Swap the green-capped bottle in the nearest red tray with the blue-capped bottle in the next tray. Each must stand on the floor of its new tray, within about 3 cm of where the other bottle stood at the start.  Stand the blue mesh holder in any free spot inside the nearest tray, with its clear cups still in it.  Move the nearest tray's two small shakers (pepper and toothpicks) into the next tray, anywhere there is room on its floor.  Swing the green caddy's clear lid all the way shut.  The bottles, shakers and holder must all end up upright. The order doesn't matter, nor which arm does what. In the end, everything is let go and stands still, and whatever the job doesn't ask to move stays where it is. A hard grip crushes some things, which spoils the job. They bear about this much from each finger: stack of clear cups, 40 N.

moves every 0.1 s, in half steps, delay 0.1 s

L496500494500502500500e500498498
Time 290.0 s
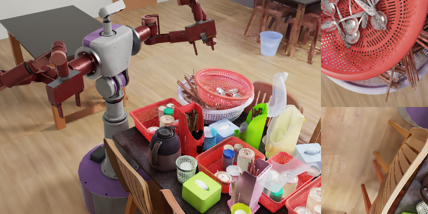C535 R403726559500600503555498583092e324685535 L566726707523596482405517473092e577716777

L486502482502508502500e502488494
L477506462502516506500e502478488
L465508443502522510500e502468484
L451512429502526512500e502456478
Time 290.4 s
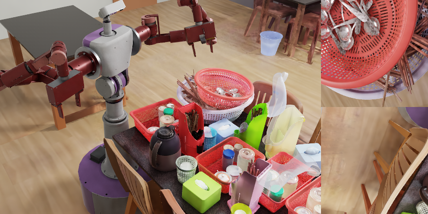C535 R403726559500600503555498583092e324685535 L563727703520596481404515478092e577715776

L443514419502530514500e500448474
L435516411502532516500e498440470
L431518407500530518500e494434468
L431522405498526520500e490428468
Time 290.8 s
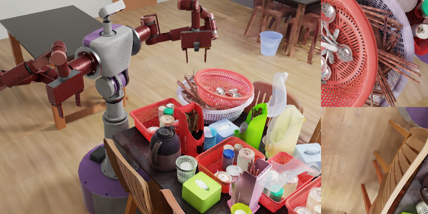C535 R403726559500600503555498583092e324685535 L550732682502598479400503503092e577703770

L435522403496522520500e486424468
L446520399492518520500e483420466
L460518397490512518500e478420468
L478514398488506516500e472420468
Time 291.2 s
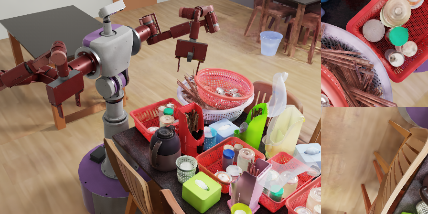C535 R403726559500600503555498583092e324685535 L537737660484595474402488519092e574687763

L500512398484500512500e470422474
L522508398480494508500e466424477
L545500403476490504500e464426479
L565492409476486498500e462432481
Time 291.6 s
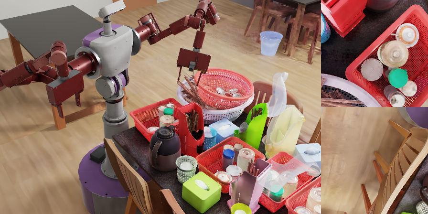C535 R403726559500600503555498583092e324685535 L539740638476589461404483520092e568672757

L581486419476484494500e462438481
L593480431476484492500e464444485
L595474447478484488500e468454490
L591472457482484488500e470460490
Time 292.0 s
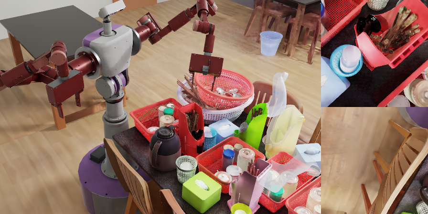C535 R403726559500600503555498583092e324685535 L557737621486581443401491512092e561660754

L576472471486486490500e476470492
L558476483490490492500e482478496
L534484491494496494500e488486498
L510494496e494494500
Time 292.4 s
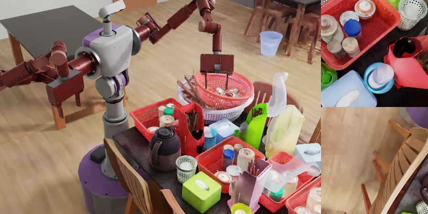C535 R403726559500600503555498583092e324685535 L571732616496576435400498504092e557654753

hold
hold
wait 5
R514504502 L502512500
R528508506 L502526500
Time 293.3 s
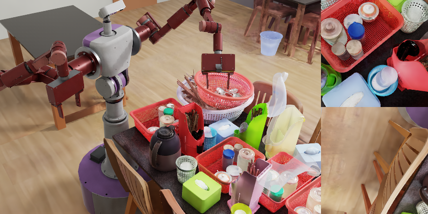C535 R403726559500600503555498583092e324685535 L572731615498575434400500503092e557654752

R560516515500504500500 L506558498510506496488
R586522519500510500500 L508586498520512492488
R604528524498520500500 L508610498534520491465
R618534528498528500500 L510624500544528489468
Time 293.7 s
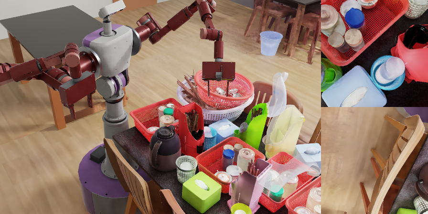C535 R418730563501600503561497579092e334671536 L574745615497582443401503510072e558658743

R624536530500538500500 L510632498548532491460
R624536530500548500500e626404526 L508632498548534493468
R620536532500556500493e628414534 L510612496536524495488
R622536532498564498493 L502604498526518498500
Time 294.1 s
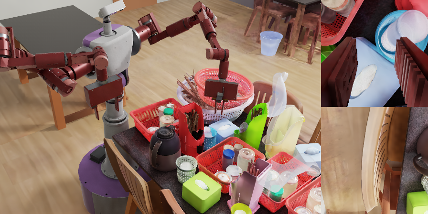C535 R445737569503600502583496555090e358651539 L577772615494596474406503534024e558672719

R621538536500568498493 L502572500514510500500
R619538538502568498495 L500542498
R619540542502568496495 L500520500
R617542548502568496500 L500506500
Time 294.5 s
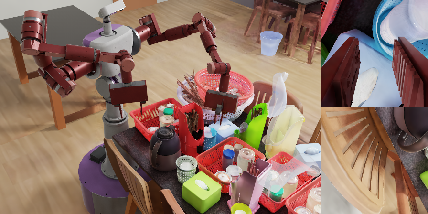C535 R472745577507600500600493505082e386639549 L578785615493598484408500540021e557682709

R605546566502566496494
R591548577504566496495
R567548595504568496495
R542552613504566496500
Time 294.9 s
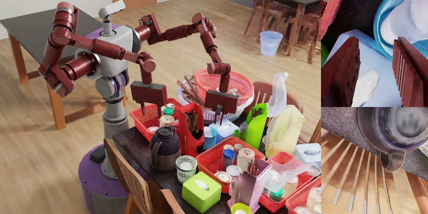C535 R494754592511599499587490452075e411635564 L578785615493598484408500539021e557682709

R526552620506566494494e569494597
R514550620506566494495e559500595
R506548620506566494495
R502548622506566494500
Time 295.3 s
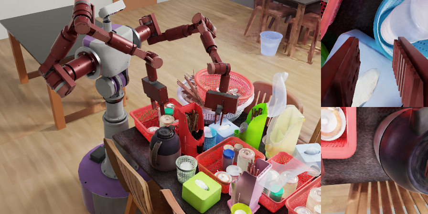C535 R500765616515599497550490414068e425633586 L578785615493598484408500540021e557682709

R500546620508562494500e536510613
R498546618508558494500e530520602
R496542610506546496500
R498538600504536496500
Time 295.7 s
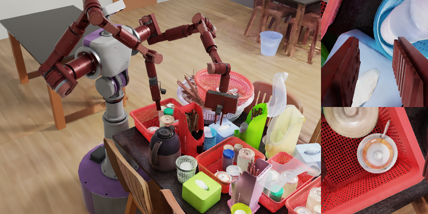C535 R500775642517598496504495400066e434637608 L578785615493598484408500540021e557682709

R496540604504528496500
R496540608504526496500
R496536606506516498500
R497534594504508500500e623708434
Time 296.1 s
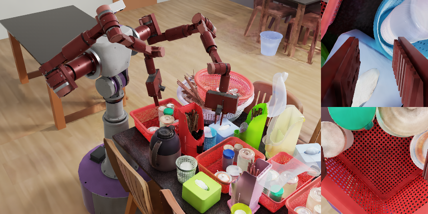C535 R500783664520598494481498402066e453656602 L578785615493598484408500540021e557682709

R495526570e593698453
R489520550
R496512530
R496510524
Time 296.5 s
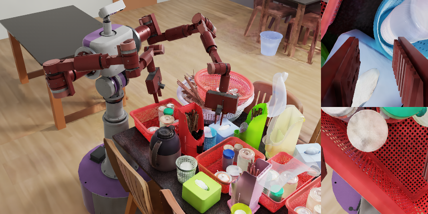C535 R500787676520598494478499402066e471692593 L578785615493598484408500540021e557682709

R496506512
R496504506e500514500
Re500490500
hold
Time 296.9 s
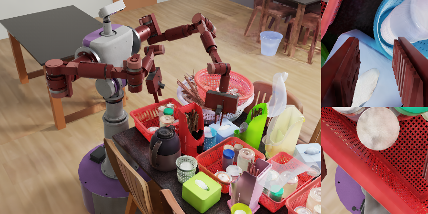C535 R500788679520598495478500403066e473709593 L578785615493598484408500540021e557683709

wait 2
R504512498 L498514496500504500500
R506524498 L496528492500506500500
R512548494 L492554486500510500500
R518568492 L490572482500516500500
R516570492 L488572486502510500500
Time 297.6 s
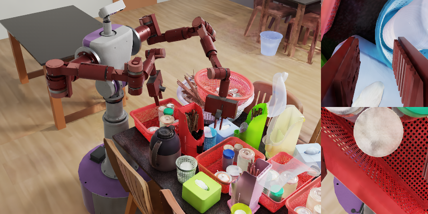C535 R502795678520598495478500402066e473713592 L577793612492598484411500546021e557687707

R510560496 L490560492
R500500500500500500500 L500500500
R500500500500500500500 L500500500
R500504504 L500514496
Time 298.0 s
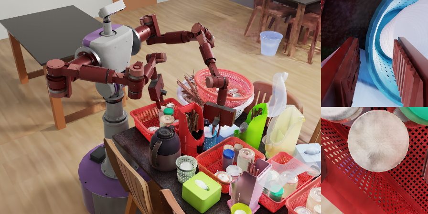C535 R503799678521598496479500402065e473717592 L575802611492599486413500549021e556694703

L498510500
hold
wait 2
R504498496500490500494 L498506500
R508494492500480500494 L498514498
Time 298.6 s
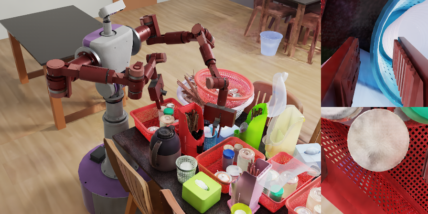C535 R503799678521598496479500402065e473717592 L576803611492599485412500548021e556694703

R508504494500488500500 L498516498
R506514498 L498516500
R506526498e498534500 L500510500500500500494
R506536498e496546500 L500504500500500502494
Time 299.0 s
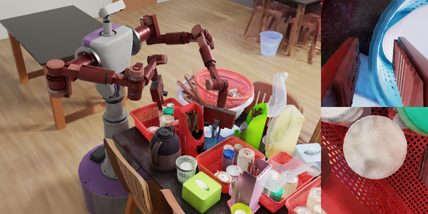C535 R504801677520598498488500401060e472718590 L575805610492599485412500548020e556696702

R506536500 L500502500500500500490
R506528500 L500502502500500500490
R502514500500500500494 L500498500500500500494
R500506500500500500494e496524500 L500500500500500500495
